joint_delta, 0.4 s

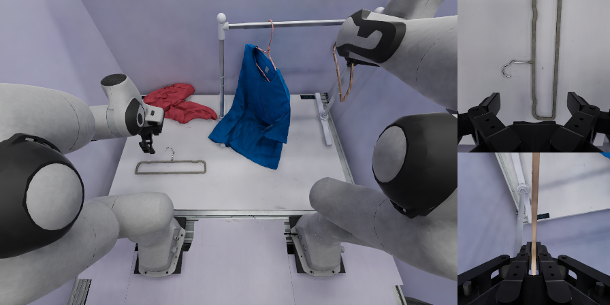R joints -33 -22 19 -136 11 143 128, 531 -428 405, 46 -12 -88, 24 97 0, 6. L joints 6 -25 1 -165 1 140 50, 336 348 177, 0 0 -100, -100 -2 0, 85. Camera -107 23 865, 50 1 -87, 0 -100 -2

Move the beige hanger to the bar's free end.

R498502502501499500500497
